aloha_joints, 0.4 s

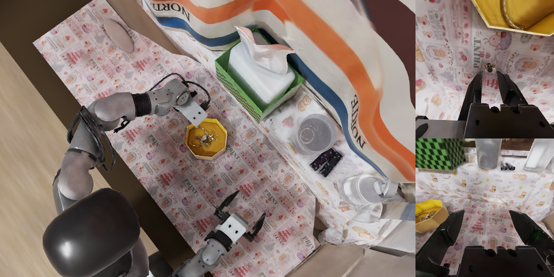R joints -3 -4 2 -39 2 40 11, 304 -125 122, 94 21 -28, 21 -98 0, 82. L joints -76 52 -78 33 -8 27 -60, 336 224 18, 8 2 -100, -99 -13 -8, 26. Camera 214 -62 1072, 11 15 -98, 80 -60 0
[-1.329, 0.914, -1.367, 0.569, -0.147, 0.476, -1.039, 0.32, -0.048, -0.073, 0.030, -0.685, 0.035, 0.703, 0.198, 1.00]

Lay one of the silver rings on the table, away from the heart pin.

[-1.451, 1.033, -1.366, 0.385, -0.154, 0.581, -1.167, 0.31, -0.048, -0.073, 0.030, -0.685, 0.035, 0.703, 0.198, 1.00]
